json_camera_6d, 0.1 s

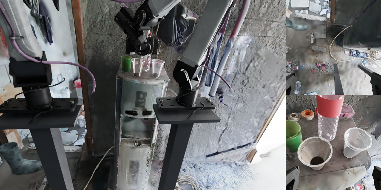R 5 -207 701, 16 6 99, 99 6 -16, 90. L -373 -336 552, -13 59 80, 98 -3 18, 90. Camera 286, 7 -89 -46
{"right": {"position": [0.005, -0.207, 0.701], "rotation": [0.066, -0.996, 0.054, 0.985, 0.056, -0.163], "gripper": 0.090}, "left": {"position": [-0.373, -0.336, 0.552], "rotation": [-0.128, -0.810, 0.573, 0.983, -0.028, 0.180], "gripper": 0.090}}

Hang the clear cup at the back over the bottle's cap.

{"right": {"position": [-0.012, -0.191, 0.712], "rotation": [0.116, -0.989, -0.097, 0.968, 0.134, -0.214], "gripper": 0.090}, "left": {"position": [-0.373, -0.336, 0.552], "rotation": [-0.128, -0.810, 0.573, 0.983, -0.028, 0.180], "gripper": 0.090}}
